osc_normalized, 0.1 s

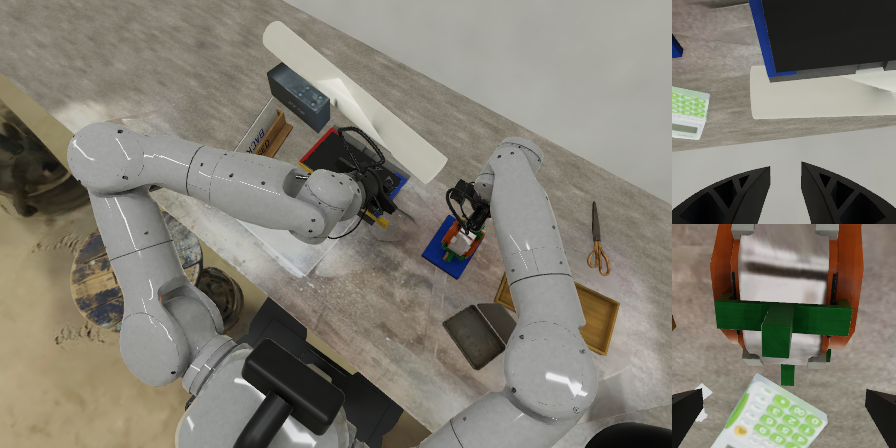R 581 -120 158, 19 -9 -98, 2 100 -9, 89. L 476 101 250, 73 -9 -67, 16 99 5, 27. Camera 119 -26 954, 28 20 -94, 57 -82 0

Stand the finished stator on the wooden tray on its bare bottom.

[-0.089, 0.001, 0.050, 0.028, -0.004, -0.012, -0.99, 0.000, 0.000, 0.000, 0.000, 0.000, 0.000, 0.41]
